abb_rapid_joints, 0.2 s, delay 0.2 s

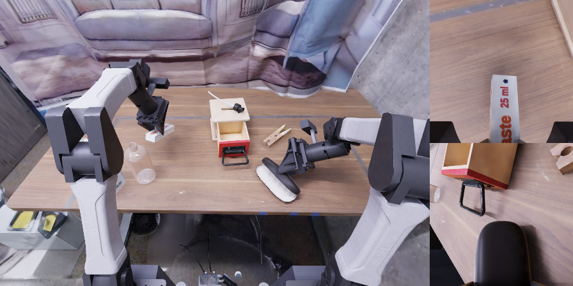R joints -14 111 72 -49 -52 -28, 332 -206 54, 21 76 -62, 36 -65 -67, 68. L joints 1 124 119 -66 10 13, 459 236 124, 33 -17 -93, -26 -96 9, 32. Camera -66 20 618, 69 1 -72, 1 -100 -1
T_ROB_R: MoveAbsJ [-13.6,111.1,72.0,-48.6,-51.9,-28.4], vmax, fine, tool0;
T_ROB_R: g_MoveTo 67.9;
T_ROB_L: MoveAbsJ [0.7,124.3,119.3,-65.5,10.0,13.0], vmax, fine, tool0;
T_ROB_L: g_MoveTo 31.7;

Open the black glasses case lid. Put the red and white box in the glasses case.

T_ROB_R: MoveAbsJ [-21.4,116.7,70.5,-48.3,-66.6,-21.5], vmax, fine, tool0;
T_ROB_R: g_MoveTo 61.4;
T_ROB_L: MoveAbsJ [-8.6,114.9,110.3,-64.9,1.3,-1.5], vmax, fine, tool0;
T_ROB_L: g_MoveTo 25.5;
